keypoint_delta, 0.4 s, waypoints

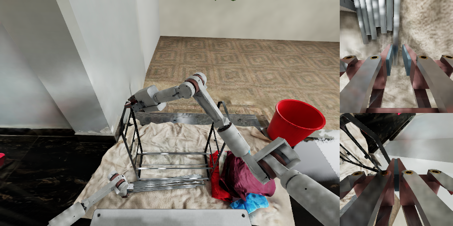R -174 455 500, -69 57 44, -49 -82 30, 0. L -259 1029 349, 0 99 11, 12 11 -99, 17. Base. Camera 1051, 0 71 71, 100 0 0

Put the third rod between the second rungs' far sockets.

R500500500501500500501500500 L511501498500500503501501494 B500500502
